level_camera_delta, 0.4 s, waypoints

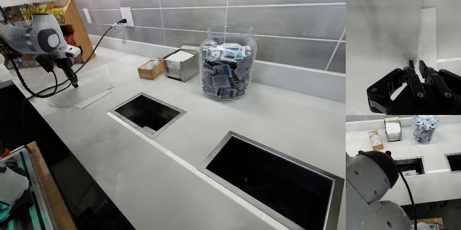R -581 377 837, -12 99 12, -69 -17 70, 19. Camera 404, -6 61 79, 99 11 0

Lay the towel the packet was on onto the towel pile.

R514478492500500500525
